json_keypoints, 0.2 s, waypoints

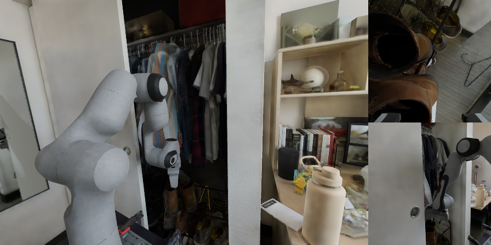R 514 112 -23, 8 6 -99, -82 -57 -10, 51. Camera -158 -408 490, 83 53 -17, 52 -85 -6
{"arm": {"points": [505.0, 104.3, 96.4, 543.4, 132.0, -19.4, 485.4, 91.5, -26.5]}}

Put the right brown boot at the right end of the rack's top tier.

{"arm": {"points": [525.0, 88.2, 81.8, 564.6, 119.9, -32.7, 508.5, 76.1, -41.8]}}
